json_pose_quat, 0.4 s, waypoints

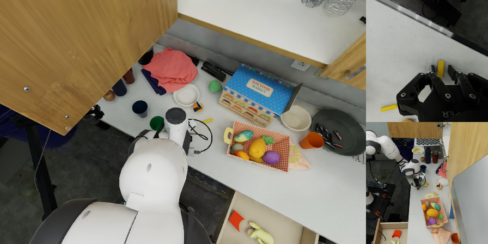R 462 236 201, 0 1 -100, -57 82 1, 38. Camera 279 62 1053, 31 24 -92, 61 -79 0
{"arm": {"position": [0.462, 0.236, 0.201], "rotation": [0.001, 0.300, -0.954, -0.004], "gripper": 0.038}}

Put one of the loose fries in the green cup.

{"arm": {"position": [0.461, 0.235, 0.205], "gripper": 0.011}}
